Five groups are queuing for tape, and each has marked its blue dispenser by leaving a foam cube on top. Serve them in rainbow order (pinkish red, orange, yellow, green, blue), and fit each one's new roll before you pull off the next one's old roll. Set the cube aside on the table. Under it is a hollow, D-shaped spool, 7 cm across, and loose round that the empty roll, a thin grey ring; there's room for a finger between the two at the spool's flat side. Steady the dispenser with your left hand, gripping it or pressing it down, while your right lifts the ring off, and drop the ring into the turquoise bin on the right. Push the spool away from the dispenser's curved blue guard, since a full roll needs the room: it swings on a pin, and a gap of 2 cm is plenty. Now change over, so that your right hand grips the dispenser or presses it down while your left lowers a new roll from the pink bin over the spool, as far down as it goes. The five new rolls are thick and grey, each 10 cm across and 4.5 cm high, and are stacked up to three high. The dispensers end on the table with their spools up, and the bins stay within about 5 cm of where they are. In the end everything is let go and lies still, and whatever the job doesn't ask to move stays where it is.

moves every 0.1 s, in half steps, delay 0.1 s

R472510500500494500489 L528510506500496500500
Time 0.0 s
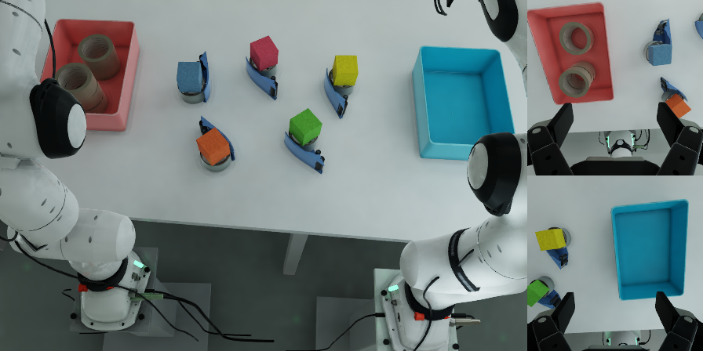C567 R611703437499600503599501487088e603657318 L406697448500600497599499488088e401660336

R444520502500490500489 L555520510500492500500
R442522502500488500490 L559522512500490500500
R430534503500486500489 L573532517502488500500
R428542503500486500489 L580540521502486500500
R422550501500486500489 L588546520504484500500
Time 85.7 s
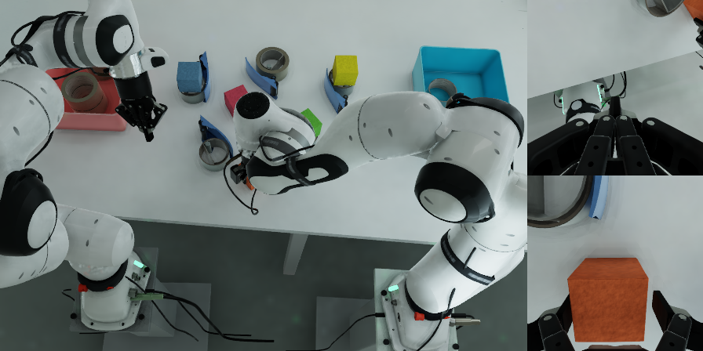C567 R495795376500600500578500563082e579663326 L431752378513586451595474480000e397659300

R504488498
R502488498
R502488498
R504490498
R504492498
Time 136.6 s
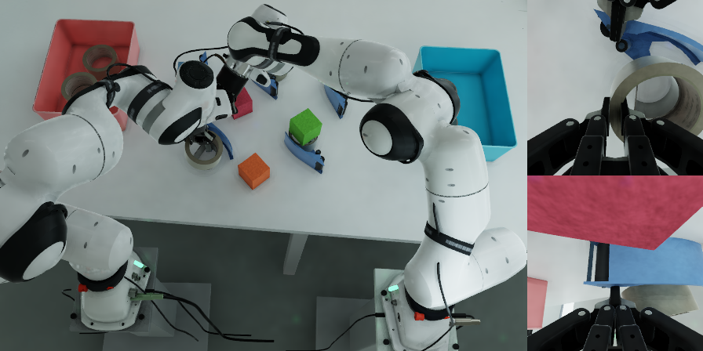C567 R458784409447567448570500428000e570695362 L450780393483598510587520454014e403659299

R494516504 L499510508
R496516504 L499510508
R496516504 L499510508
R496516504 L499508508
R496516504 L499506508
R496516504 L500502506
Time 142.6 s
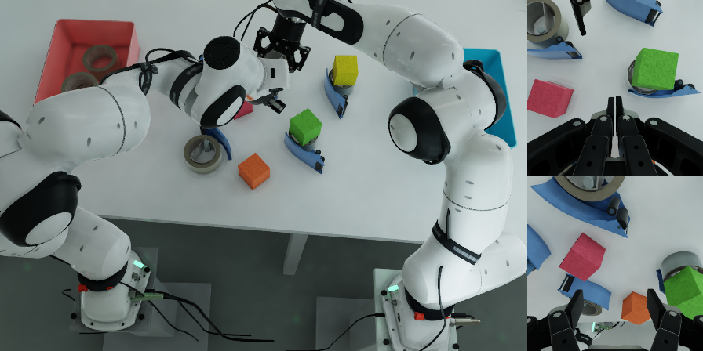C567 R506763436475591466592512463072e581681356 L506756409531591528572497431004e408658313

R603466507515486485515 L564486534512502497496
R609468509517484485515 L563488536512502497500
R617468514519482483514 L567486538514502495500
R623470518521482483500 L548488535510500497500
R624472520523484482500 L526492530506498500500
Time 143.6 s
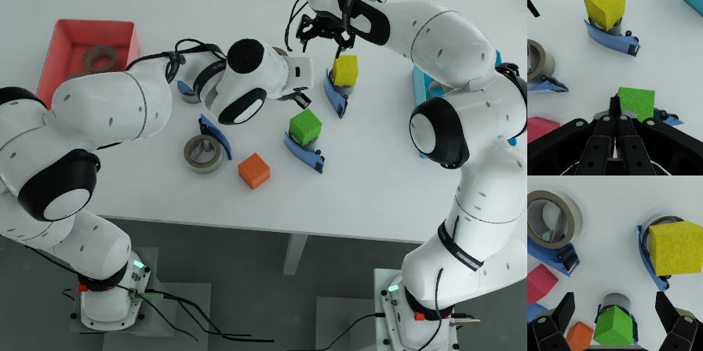C567 R539761449489598484599509487088e589673350 L522754413537587533569498428000e413659323

R605510507521484485500 L499496510
R590514500517486485500 L500500504
R580512495515488485500
R563500490511492487500
R549498487509494489500
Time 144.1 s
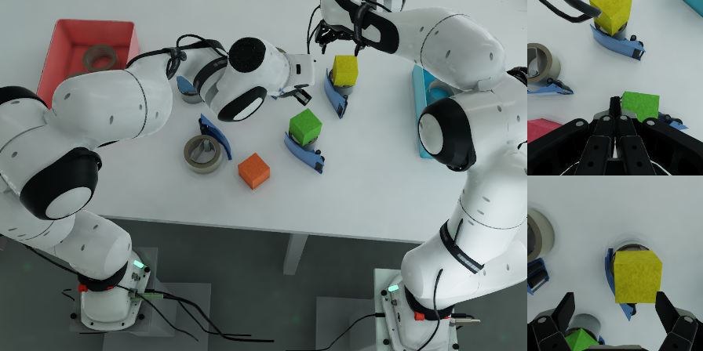C567 R551767454495600494600505498088e591671347 L521753415536586535570500429000e414659323

R541498485507496489500
R537498486507498489500
R537498486507498489500
R535496486505498492500
R535496486505498492500
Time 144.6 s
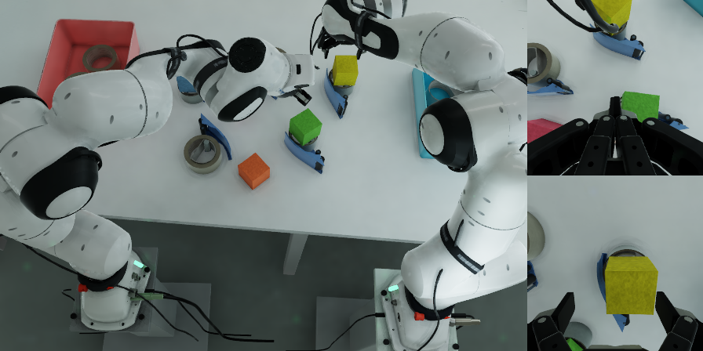C567 R553771454496600497600504501088e592670347 L521753415536587535570500429000e414659323

R535494488505498492500
R535492488505500492500
R535488488505500492500
R533482488503500492500
R533478488503500492500
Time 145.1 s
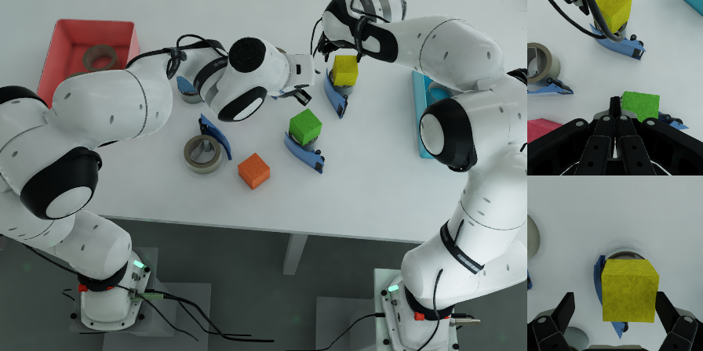C567 R554774454496600498600504502088e592670347 L521753415536587535570500429000e414659323

R531476488503500492500
R531476488503500492500
R531476488503500492500
R525478486503502492500
R515484487
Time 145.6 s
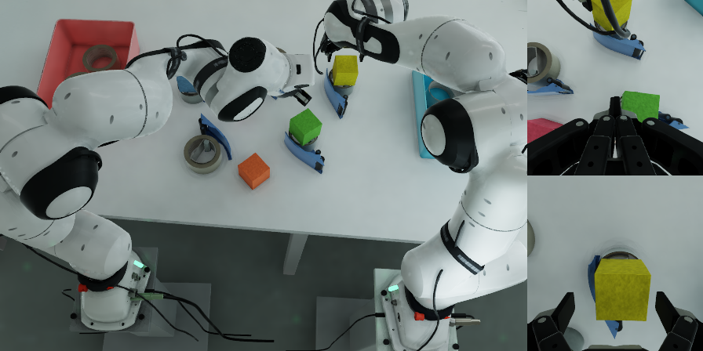C567 R557773454498600500600502503088e592670346 L521753415536587535570500429000e414659323

R505492490
R500498494
R498504498
R498504502
R498504504
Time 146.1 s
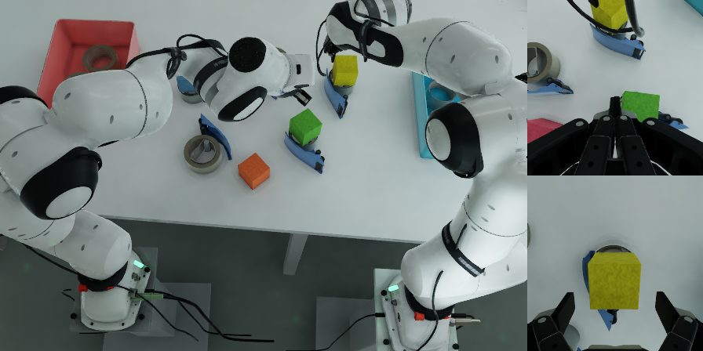C567 R558771452501600501600499502088e593668343 L521753415536587535570500429000e414659323

R498502506
R498502506
R498502506
R498502506
R498502504
R498502504
R498524504
R498546506
R498566506
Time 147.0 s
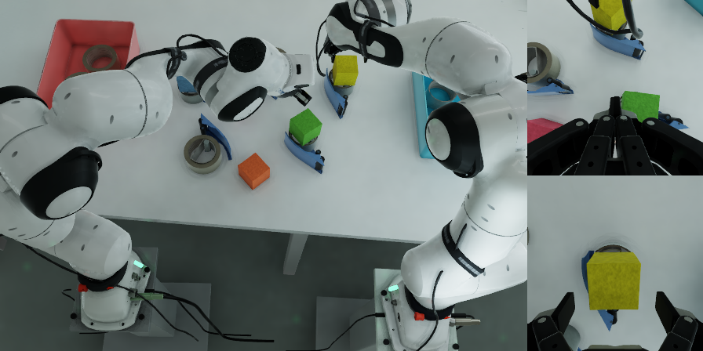C567 R558772452501600500600499501088e593668344 L521753415536587535570500429000e414659323

R496578506
R496560504
R498536502
R498514502502500502460
R500500502504500502460
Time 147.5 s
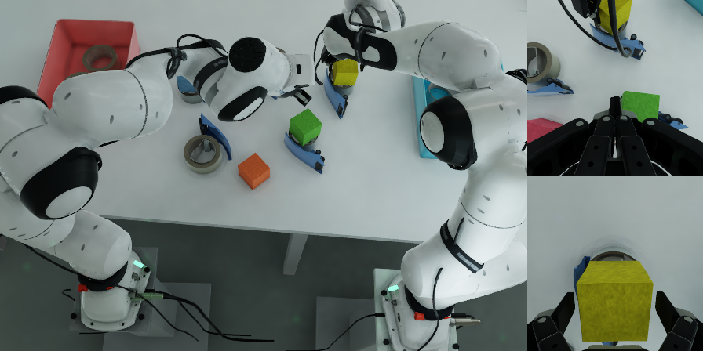C567 R558782452501600499600499501087e592671348 L521753415536587535570500429000e414659323

R500498500502500502460
R502500498502500500460
R502500494500500500460
R502500494500500500460
R504500494500500500460
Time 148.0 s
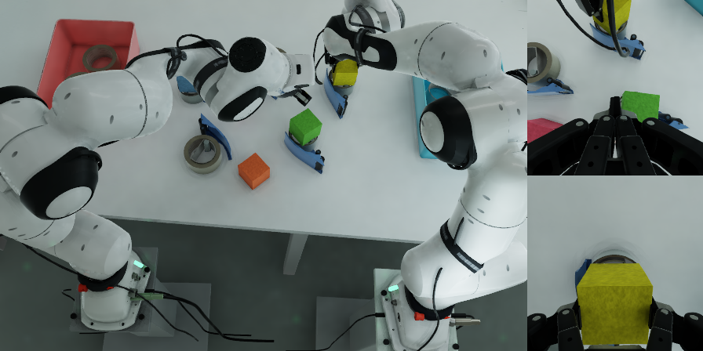C567 R558783453500600500600500501061e592671348 L521753415536587535570500429000e414659323

R504498494
R504498494
R502498496
R502500496
R500470498
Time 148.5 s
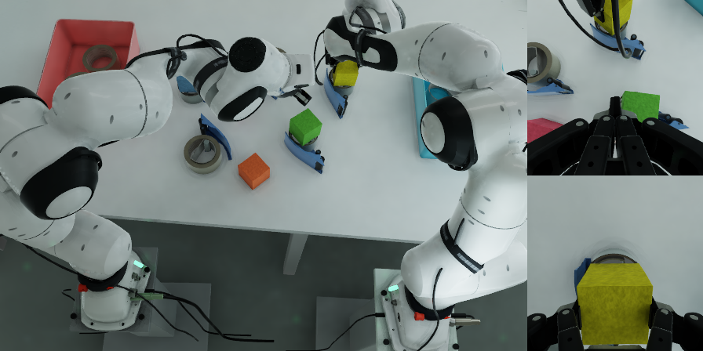C567 R558782453500600500600500501061e592670347 L521753415536587535570500429000e414659323

R500440500
R498440500
R513434479
R526436462
R535444450
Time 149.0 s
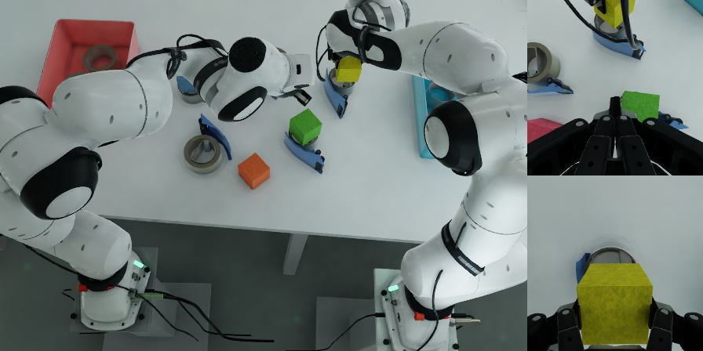C567 R559775451501600501600499501061e593668343 L521753415536587535570500429000e414659323

R544462433
R549480421496496504490
R552494414496496506490
R536498435499496508490
R534508440501496508490
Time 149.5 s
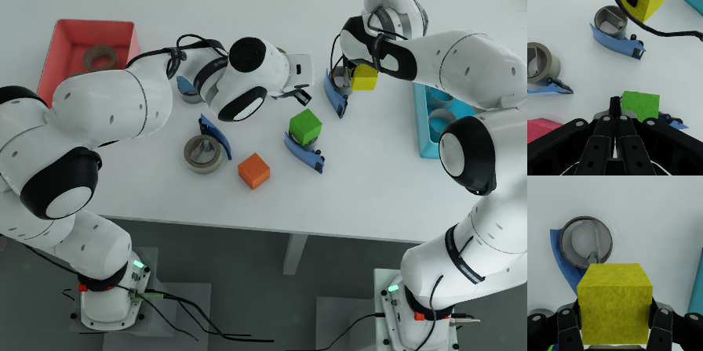C567 R569771440504600500600496500061e596662332 L521753415536587535570500429000e414659323

R534516440501496508490
R538524433501496508490
R527516450501496508490
R525524452503496508490
R525534456503496508490
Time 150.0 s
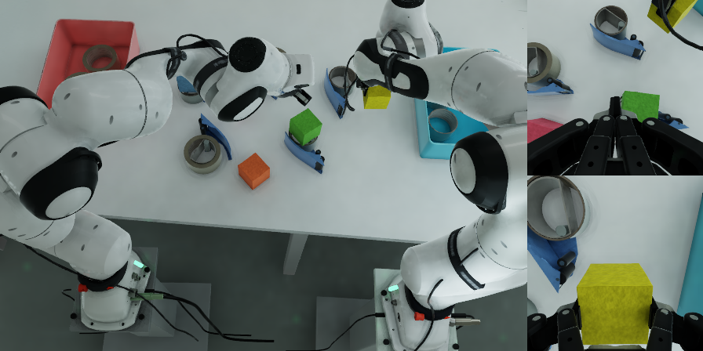C567 R578776428503600499600497500061e598659324 L521753415536587535570500429000e414659323

R529546452503496508490
R520534465503496508490
R513542477502496506490
R503550488502496506490
R498556498500496506490
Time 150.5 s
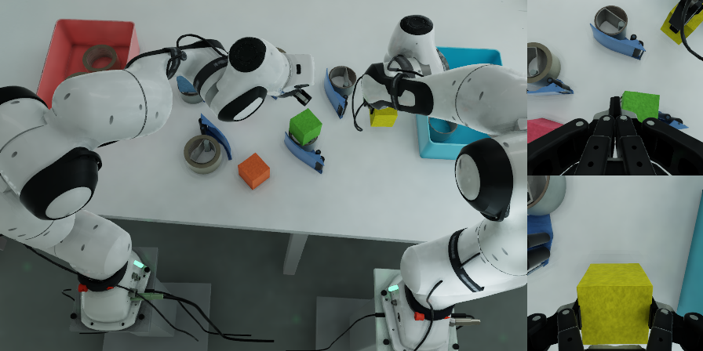C567 R583786420503600500600497500061e599658321 L521753415536587535570500429000e414659323

R496562506500496506490
R495546516500496506490
R493530522500496506490
R494514524500496504521
R494506524500496504521
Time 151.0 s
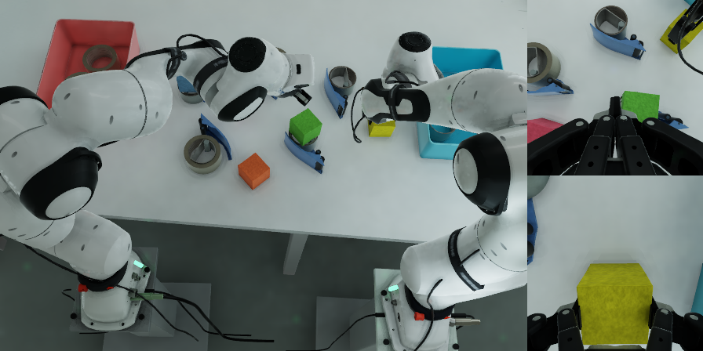C567 R584794417502600500600498500061e599658323 L521753415536587535570500429000e414659323

R494502524500496504521
R494502524500496504514
R494502524
R493502520
R493504516
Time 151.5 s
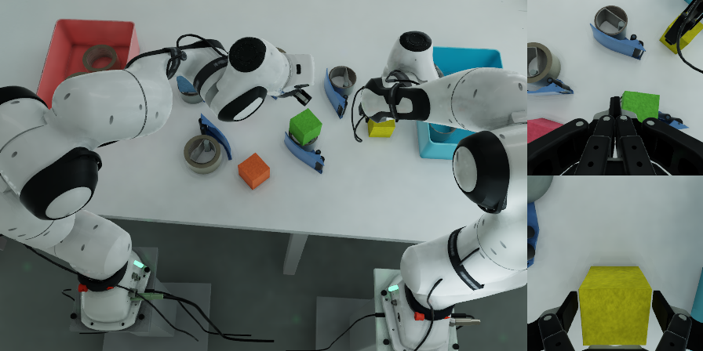C567 R584794418501600501600499501082e599659324 L521753415536587535570500429000e414659323

R495504508
R496502502
hold
R498496496
R500496494
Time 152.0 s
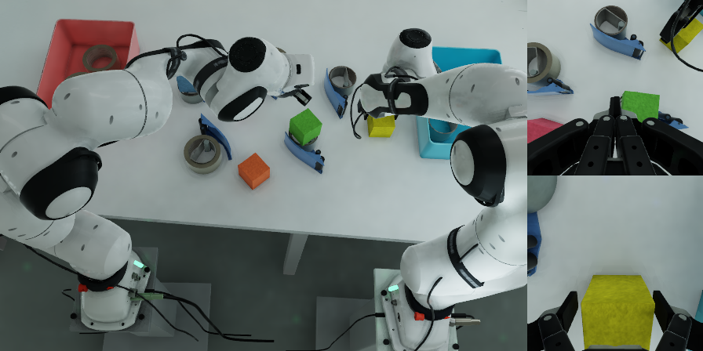C567 R583795421500600500600500502082e598659326 L521753415536587535570500429000e414659323

R500466494
R502436494
R500408500496498500500
R498390502492498499500
R498400502492498499500
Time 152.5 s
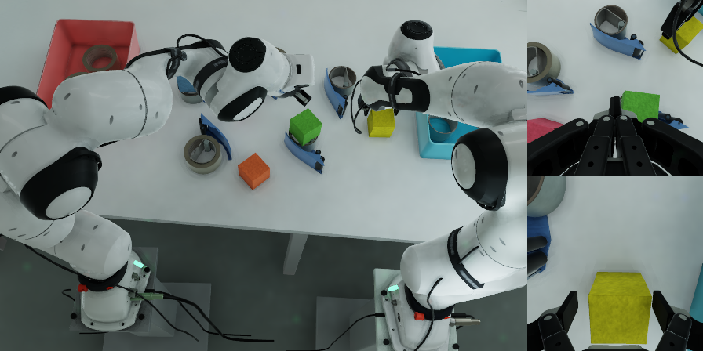C567 R582788422500600498600500502082e599659325 L521753415536587535570500429000e414659323

R487420523488496499479 L519502511
R477444544482494499479 L539506519
R468458564478492497481 L558508530
R472478560480494499500 L560512530
R469498574480494497480 L581524539
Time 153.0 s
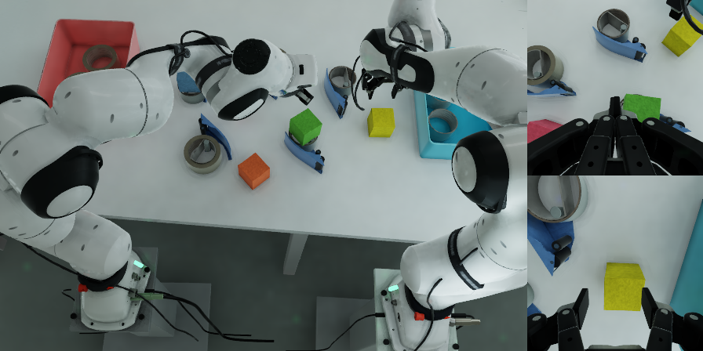C567 R579773427501599490600500506062e598659326 L523752416534586537571502429000e414659325

R467510580480494497480 L593536546494502498500
R462510591478494497481 L608542553494502496500
R469510578482496495500 L597538546494502496500
R471520580488498495479 L597546548494504496500
R471530580494498494479 L596550552494502496500
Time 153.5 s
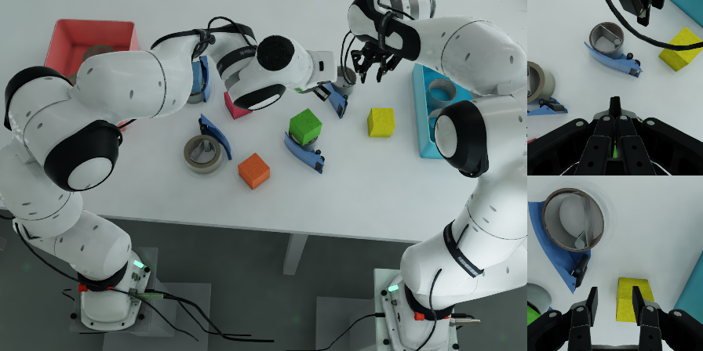C567 R573773439500598478600502509041e596668343 L534756421534586537571503429000e420663337

R470534584498500494481 L600554555494502496500
R478526568499500492500 L587546548
R487534549499500492500 L585558548
R498538530499502490500 L579564547
R503538520499502490500 L573566545
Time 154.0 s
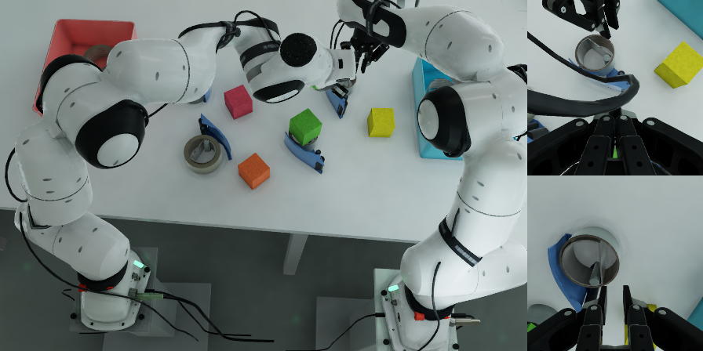C567 R567780451498597476599504510021e594677356 L546763427535586536570501429000e428670348

R505534516501502490500 L569562542
R505524514503502490500 L557550536
R507514514505502490500 L544546531
R507506512505502490500 L534542526
R507502512505502490500 L526542522
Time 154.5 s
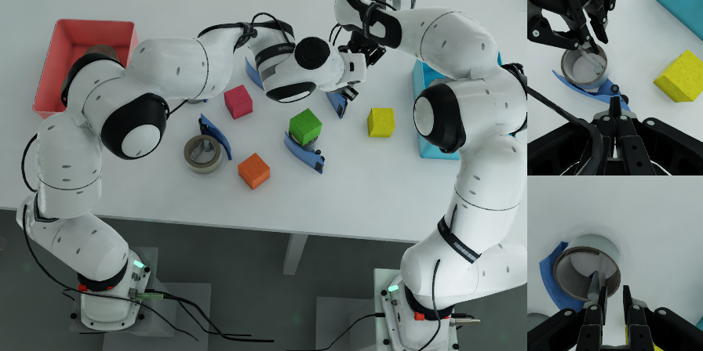C567 R566785451498597474599505510021e594680359 L553771430535587535570501428000e434676355

R507502512505502490500 L523540518
R507502512505502490500 L523538518
R507502512505502490500 L525536518
R509502509503502490500 L525536518
R511502507503502490500 L527536518
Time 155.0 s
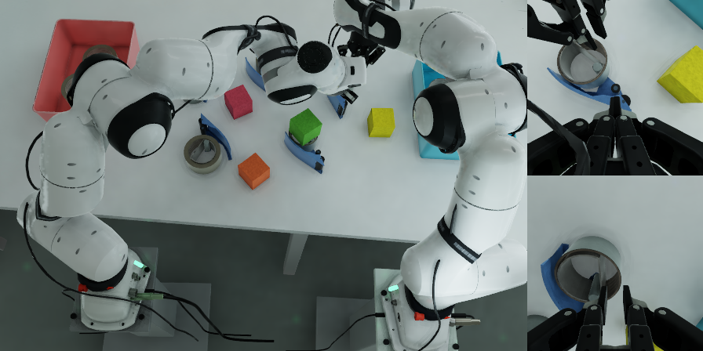C567 R566785452499597475599503510021e593680359 L553775431534587535570502429000e436678357

R508502505502502494500 L527530518
R506502504 L527524518
R504502502 L525520518
L525518518
L521518517
